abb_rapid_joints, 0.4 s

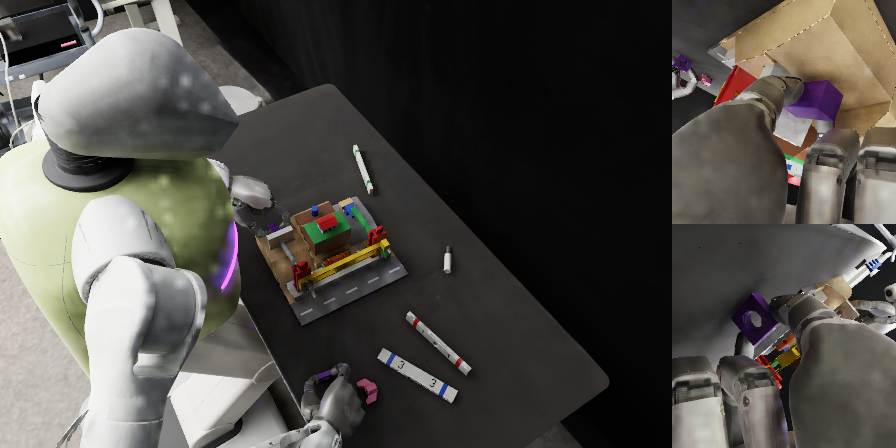R joints -47 -46 101 106 -112 -4 28, 228 -277 22, 12 70 -71, -99 17 0, 26, tips -41 -76 199, -38 -108 198, -20 -74 103, 1 -77 96, 20 -84 87. L joints -14 -47 61 127 -133 8 -23, 292 81 70, 16 -48 -86, 99 10 12, 20, tips -43 78 197, -42 107 198, -20 74 102, 0 76 96, 18 82 86. Camera 68 -598 1023, 30 52 -80, 86 -50 0
T_ROB_R: MoveAbsJ [-46.9,-46.1,101.3,105.8,-112.3,-3.6,27.8], vmax, fine, tool0;
T_ROB_R: g_MoveTo 25.7;
T_ROB_R: Set_thumb [-41.2,-75.6,199.1];
T_ROB_R: Set_index [-38.0,-108.3,197.9];
T_ROB_R: Set_middle [-19.7,-74.3,102.9];
T_ROB_R: Set_ring [0.9,-77.1,96.3];
T_ROB_R: Set_little [20.2,-84.0,86.6];
T_ROB_L: MoveAbsJ [-14.0,-46.8,61.1,127.4,-132.5,7.6,-22.8], vmax, fine, tool0;
T_ROB_L: g_MoveTo 19.9;
T_ROB_L: Set_thumb [-43.3,78.4,197.3];
T_ROB_L: Set_index [-41.6,107.5,197.6];
T_ROB_L: Set_middle [-19.6,73.8,101.7];
T_ROB_L: Set_ring [0.2,75.8,96.3];
T_ROB_L: Set_little [17.6,81.9,86.2];

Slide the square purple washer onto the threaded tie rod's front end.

T_ROB_R: MoveAbsJ [-49.5,-48.1,102.6,107.9,-110.4,-4.3,26.6], vmax, fine, tool0;
T_ROB_R: g_MoveTo 0.0;
T_ROB_L: g_MoveTo 0.0;
T_ROB_L: Set_thumb [-43.5,78.1,197.4];
T_ROB_L: Set_index [-41.7,107.6,197.7];
